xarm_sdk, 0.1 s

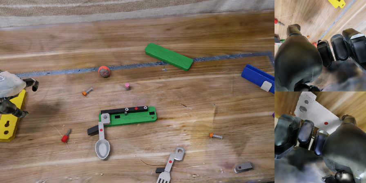R 487 -684 35, 25 2 -97, -2 100 1, 52, tips -15 -129 247, -14 -193 248, 5 -144 145, 30 -140 147, 46 -147 132. L 555 287 141, 20 -6 -98, 92 -32 21, 64, tips -53 129 237, -52 204 234, -22 150 141, 1 149 140, 15 160 128. Camera 29 42 881, 57 -9 -82, -15 -99 0
right.set_servo_cartesian([486.8, -683.7, 35.0, 179.2, 14.6, -178.9])
right.set_gripper_position(465)
right.move_thumb(-14.9, -129.0, 247.2)
right.move_index(-14.2, -193.0, 248.2)
right.move_middle(4.7, -144.0, 145.3)
right.move_ring(29.8, -139.6, 146.7)
right.move_little(46.4, -147.2, 132.4)
left.set_servo_cartesian([555.4, 286.8, 140.9, 167.8, -0.3, 70.7])
left.set_gripper_position(575)
left.move_thumb(-53.2, 128.6, 236.8)
left.move_index(-51.8, 204.3, 234.1)
left.move_middle(-21.8, 149.8, 141.5)
left.move_ring(0.9, 149.0, 140.3)
left.move_little(15.2, 159.9, 128.1)

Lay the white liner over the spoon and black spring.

right.set_servo_cartesian([489.8, -682.7, 44.4, 179.7, 14.8, -178.5])
right.set_gripper_position(72)
right.move_little(46.3, -147.3, 132.4)
left.set_gripper_position(591)
left.move_thumb(-53.0, 129.0, 236.8)
left.move_index(-51.5, 203.6, 234.2)
